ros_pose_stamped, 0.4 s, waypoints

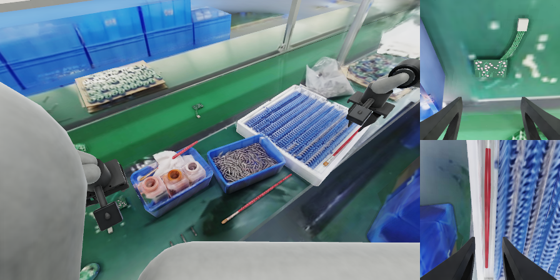R 552 -392 104, -1 0 -100, 75 67 -1, 27. L 331 317 70, 18 10 -98, -52 85 0, 60. Base. Camera 63 60 539, 70 1 -71, 1 -100 0
right_pose: {position: {x: 0.5521, y: -0.3916, z: 0.1041}, orientation: {x: -0.408, y: -0.913, z: 0.003, w: 0.004}}
right_gripper: {position: 0.0273}
left_pose: {position: {x: 0.3312, y: 0.3173, z: 0.0704}, orientation: {x: -0.269, y: 0.958, z: 0.026, w: 0.100}}
left_gripper: {position: 0.0596}
base: {forward: 0.0000, left: 0.0000, turn_left: 0.000}

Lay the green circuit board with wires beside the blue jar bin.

finished: true
